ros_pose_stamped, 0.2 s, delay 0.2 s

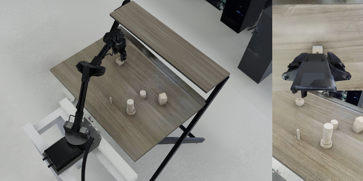R 395 218 62, 2 -1 -100, -4 -100 1, 47. Camera -183 -590 1283, 35 41 -84, 76 -65 -1
pose: {position: {x: 0.3951, y: 0.2181, z: 0.0617}, orientation: {x: 1.000, y: -0.018, z: 0.012, w: 0.007}}
gripper: {position: 0.0474}

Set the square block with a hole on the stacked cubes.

pose: {position: {x: 0.3917, y: 0.2175, z: 0.0530}, orientation: {x: 1.000, y: -0.017, z: 0.004, w: 0.005}}
gripper: {position: 0.0482}
